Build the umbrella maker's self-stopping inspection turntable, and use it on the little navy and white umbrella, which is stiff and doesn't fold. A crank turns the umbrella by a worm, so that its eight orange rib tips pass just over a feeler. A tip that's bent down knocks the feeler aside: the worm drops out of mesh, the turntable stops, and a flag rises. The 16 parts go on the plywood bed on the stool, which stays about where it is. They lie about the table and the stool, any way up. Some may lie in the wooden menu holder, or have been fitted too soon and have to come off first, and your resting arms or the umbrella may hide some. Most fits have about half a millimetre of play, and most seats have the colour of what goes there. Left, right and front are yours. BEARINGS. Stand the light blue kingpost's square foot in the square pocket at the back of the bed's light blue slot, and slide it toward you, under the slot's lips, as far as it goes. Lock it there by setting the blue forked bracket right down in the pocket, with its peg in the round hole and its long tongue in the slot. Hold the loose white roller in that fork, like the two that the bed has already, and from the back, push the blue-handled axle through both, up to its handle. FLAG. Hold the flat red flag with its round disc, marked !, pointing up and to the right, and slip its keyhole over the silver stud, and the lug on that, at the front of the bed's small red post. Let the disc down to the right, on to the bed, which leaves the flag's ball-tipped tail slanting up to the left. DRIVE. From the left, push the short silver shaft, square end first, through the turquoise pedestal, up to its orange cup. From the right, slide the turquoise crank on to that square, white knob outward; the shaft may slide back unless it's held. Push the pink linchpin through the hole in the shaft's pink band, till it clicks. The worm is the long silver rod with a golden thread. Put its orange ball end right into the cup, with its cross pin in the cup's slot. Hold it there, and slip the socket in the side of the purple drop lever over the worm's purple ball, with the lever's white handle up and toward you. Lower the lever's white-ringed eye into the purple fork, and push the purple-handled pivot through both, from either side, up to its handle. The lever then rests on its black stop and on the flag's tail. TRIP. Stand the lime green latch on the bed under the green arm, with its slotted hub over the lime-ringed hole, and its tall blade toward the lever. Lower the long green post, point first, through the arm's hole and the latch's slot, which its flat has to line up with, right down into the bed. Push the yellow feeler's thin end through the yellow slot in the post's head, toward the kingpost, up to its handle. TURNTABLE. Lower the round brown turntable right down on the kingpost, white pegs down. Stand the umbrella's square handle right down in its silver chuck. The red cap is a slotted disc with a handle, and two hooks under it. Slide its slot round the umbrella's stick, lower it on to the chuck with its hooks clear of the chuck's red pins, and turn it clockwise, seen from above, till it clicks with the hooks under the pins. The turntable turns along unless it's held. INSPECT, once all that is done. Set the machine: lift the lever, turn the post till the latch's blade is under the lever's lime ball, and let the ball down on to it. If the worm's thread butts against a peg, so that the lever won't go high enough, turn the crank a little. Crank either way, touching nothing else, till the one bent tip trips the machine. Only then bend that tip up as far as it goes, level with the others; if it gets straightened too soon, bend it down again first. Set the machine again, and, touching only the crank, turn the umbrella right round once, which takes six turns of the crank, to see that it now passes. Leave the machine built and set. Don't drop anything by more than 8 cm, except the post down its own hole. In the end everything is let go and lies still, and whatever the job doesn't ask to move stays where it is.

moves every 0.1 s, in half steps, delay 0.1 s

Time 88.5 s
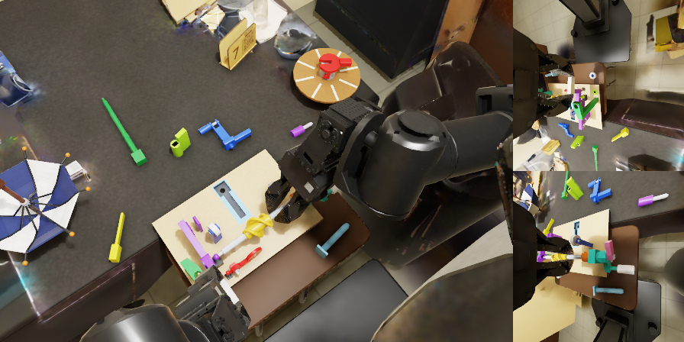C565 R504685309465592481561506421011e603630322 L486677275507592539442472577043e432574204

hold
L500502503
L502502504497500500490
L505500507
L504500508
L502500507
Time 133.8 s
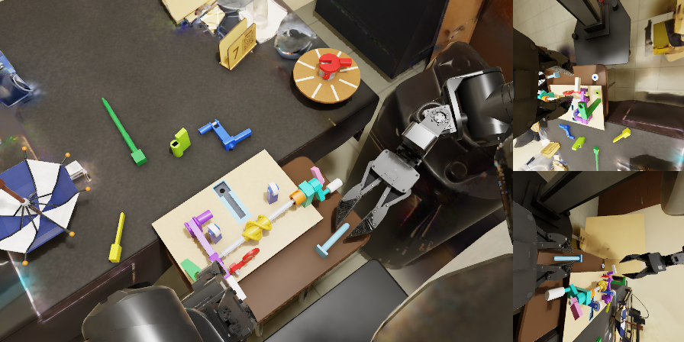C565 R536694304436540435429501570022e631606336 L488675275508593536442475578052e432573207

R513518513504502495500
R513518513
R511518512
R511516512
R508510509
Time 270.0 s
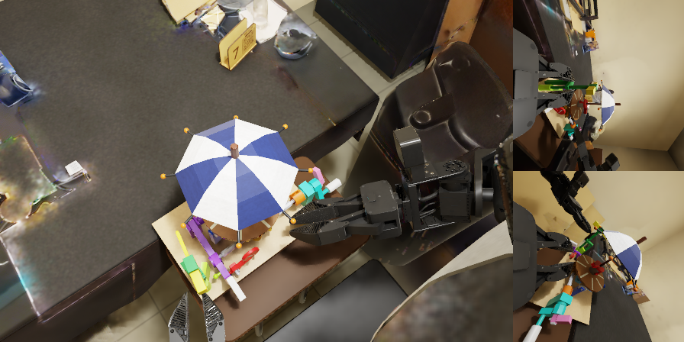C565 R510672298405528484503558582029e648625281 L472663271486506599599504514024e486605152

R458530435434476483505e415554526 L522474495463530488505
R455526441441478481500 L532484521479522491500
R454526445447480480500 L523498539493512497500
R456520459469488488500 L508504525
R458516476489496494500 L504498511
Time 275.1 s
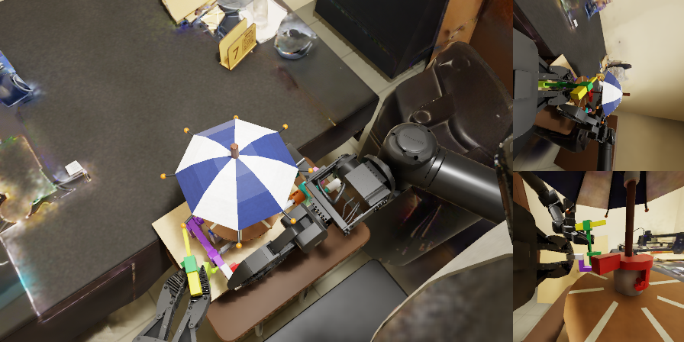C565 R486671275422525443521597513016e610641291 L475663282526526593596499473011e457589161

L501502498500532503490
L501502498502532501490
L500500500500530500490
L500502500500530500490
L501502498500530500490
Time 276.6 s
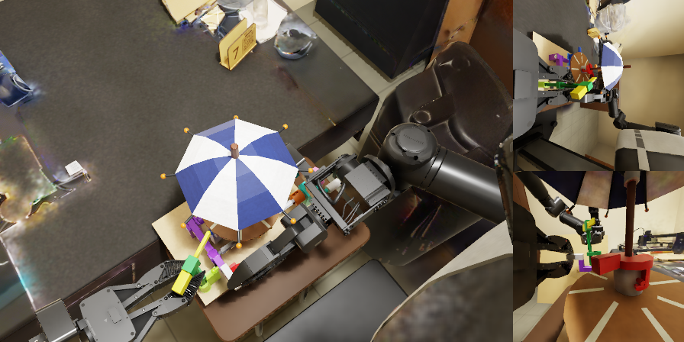C565 R486671275422525443521597513016e610641291 L476663281578526557559500419011e455606175

hold
R500504500502500501490
R501508498505500504490
R501506498503500503514 L500500500500500500514
R500502500502500501510e508498509 L500500500500500500510
R500502500500500500508e507498511 L500500500500500500508
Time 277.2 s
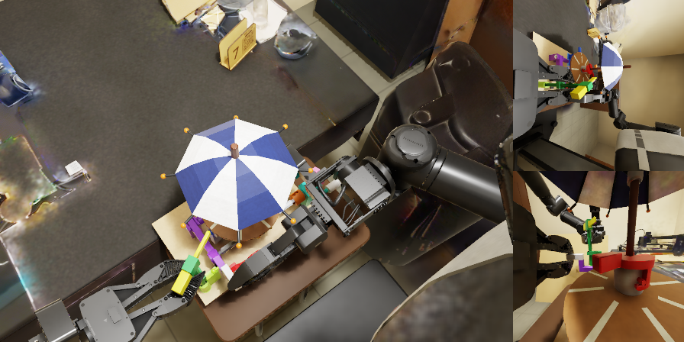C565 R487672275421524443520597514019e610641292 L476663281578526557559500419015e455606175

hold
hold
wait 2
R514492511 L486496489
R531488522 L471492479
R537492527 L451484468
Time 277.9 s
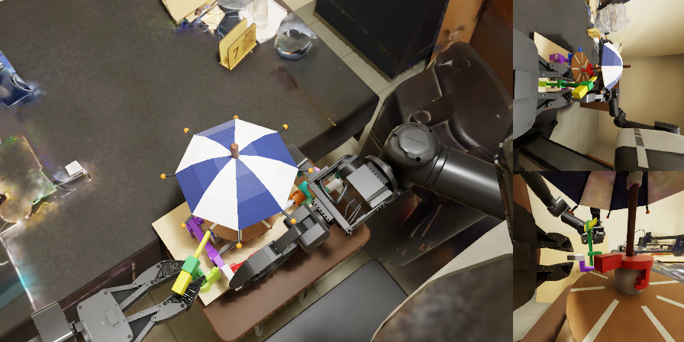C565 R488671276421524443519597514024e612640293 L474662279578526557559500419019e454606175

R532494524 L443480462
R518496512 L442484463
R506500505e513494513 L450486467
Re510496510 L460488476
R503502497 L468490482
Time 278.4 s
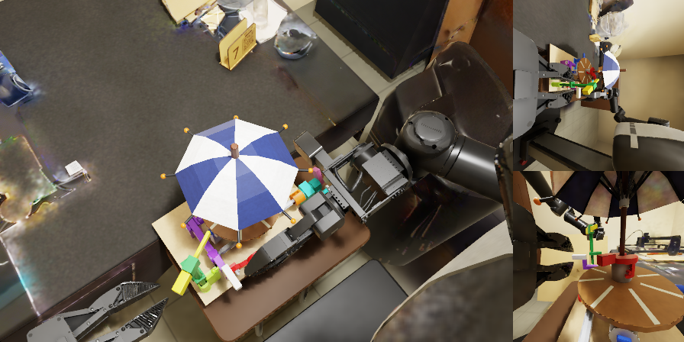C565 R493670280421524444520597514024e617639296 L462658270578526557559500419019e452601173

L483494492
L494498498e504506498
hold
hold
hold
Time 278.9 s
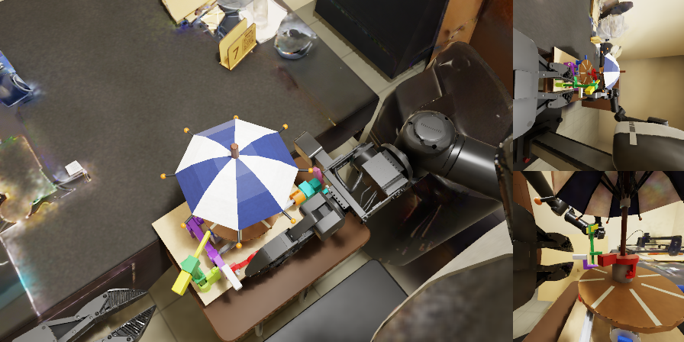C565 R493670280421524443520597514024e618638296 L459658268578526557559500419019e452601173

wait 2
R524500502503500500500
R547502502505500497500
R574512529517500495500
R591516553525498497500
R595520577536494503500
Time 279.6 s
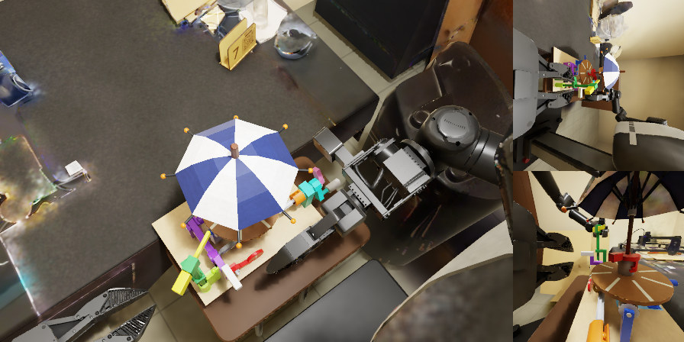C565 R504671283422530445521595522024e627635297 L459658269578526557559500419019e452601173

R593520583542490511500
R580518583546488517514
R569518577545484518514e555452524
R563520574545476524511e543454530
R561520580547474528500
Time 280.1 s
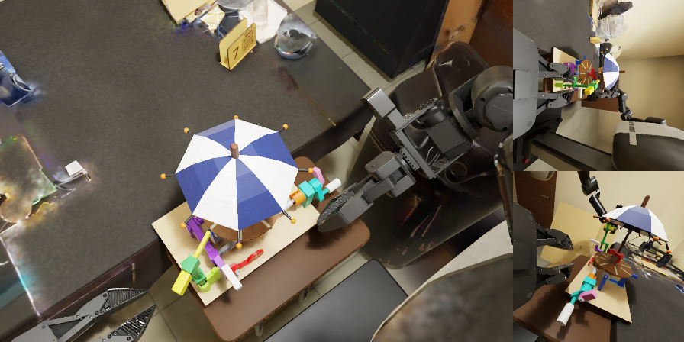C565 R524676303423539450502581559035e643623306 L459657269578526557559500419019e452601173

R561526580548466526500
R560530582548460526500
R548528593545458527500
R542528598545456524500
R514528591539462519500
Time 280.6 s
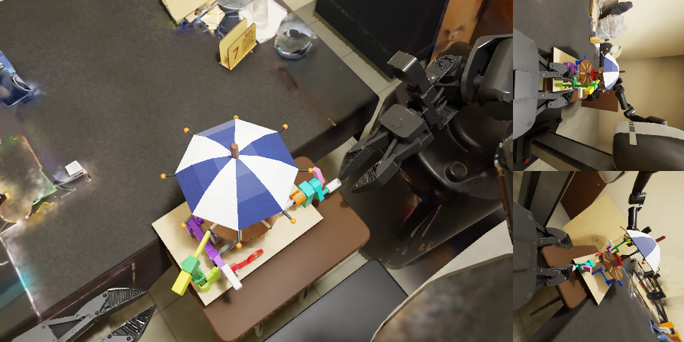C565 R539681325431542441458544580038e644617315 L459657269578526557559500419019e452601173

R490526582530468514500
R472520541517482508500
R464516512506496502500
R478510492e479518494
R491504498e491512492
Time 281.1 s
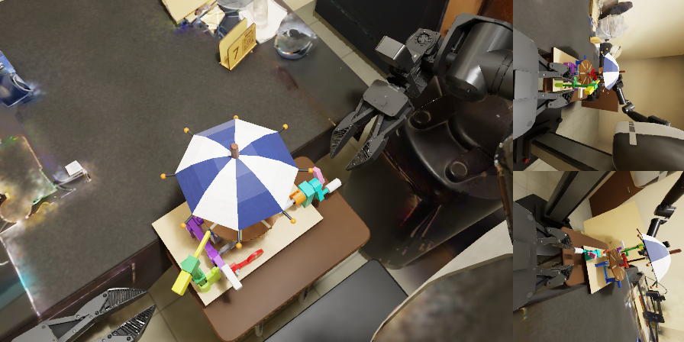C565 R536687336440548436440525576038e631621322 L459657269578526557559500419019e452601173

hold
hold
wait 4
R487512487
R475522474502500501500
R471524466
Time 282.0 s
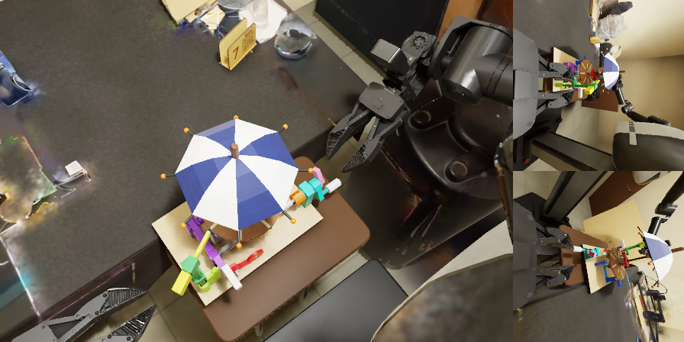C565 R534688335439548437441525576038e630623321 L459657269578526557559500419019e452601173

R472520467
R482510478499500502462
R493504489499500502462
R500502497502500501471
R498500499502500501490
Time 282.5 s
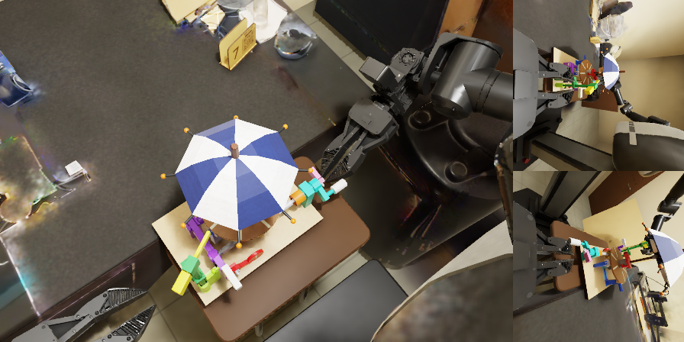C565 R530692330439548437440525576005e628626318 L459657269578526557559500419019e452601173

hold
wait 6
R500500500500500500528
R500500500500500500528
R500500500500500500524
R500500500500500500509
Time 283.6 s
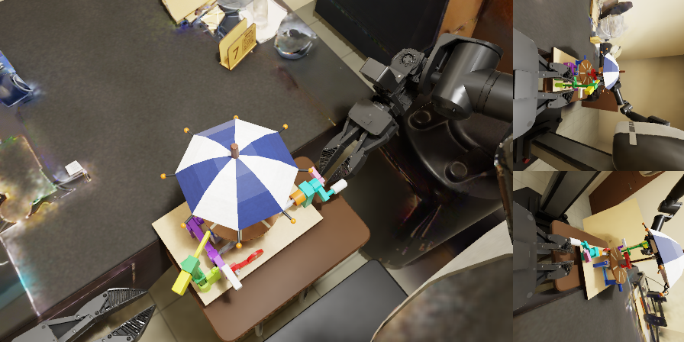C565 R530692330439548437440524577022e628626318 L459657269578526557559500419019e452601173

hold
hold
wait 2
R514490514
R527480527
R529476534
